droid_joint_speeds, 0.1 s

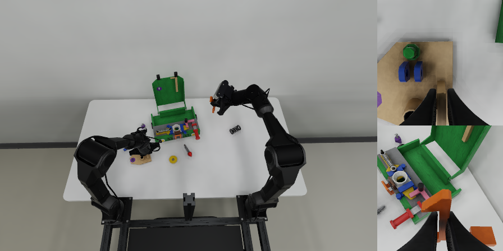R joints 7 99 -83 42 55 -79, 412 -137 269, 37 60 -71, 90 -42 11, 7. L joints -28 103 -44 17 30 -59, 268 198 35, 14 7 -99, 30 -95 -3, 8. Camera -126 -9 991, 50 -1 -87, -2 -100 1

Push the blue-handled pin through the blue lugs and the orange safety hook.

[0.00, 0.00, 0.00, 0.00, 0.00, 0.00, 1.00, 0.02, -0.02, 0.03, 0.00, 0.00, -0.01, 1.00]
